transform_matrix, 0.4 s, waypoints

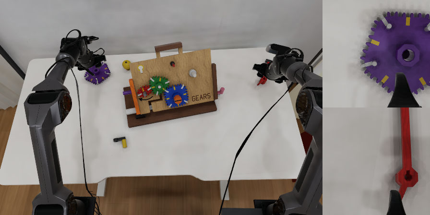R 513 -389 82, 38 -15 -91, -39 -92 -1, 42. L 571 348 87, 29 9 -95, 22 -98 -3, 43. Camera 14 -10 873, 41 6 -91, 2 -100 -6
right matrix: 0.839 -0.390 0.378 0.513 -0.358 -0.921 -0.155 -0.389 0.409 -0.006 -0.913 0.082; gripper: 0.042
left matrix: 0.930 0.220 0.293 0.571 0.202 -0.975 0.092 0.348 0.306 -0.026 -0.952 0.087; gripper: 0.043

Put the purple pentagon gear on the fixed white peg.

right matrix: 0.839 -0.392 0.378 0.513 -0.360 -0.920 -0.154 -0.389 0.408 -0.007 -0.913 0.082
left matrix: 0.922 0.246 0.300 0.575 0.231 -0.969 0.083 0.355 0.311 -0.007 -0.950 0.080; gripper: 0.044
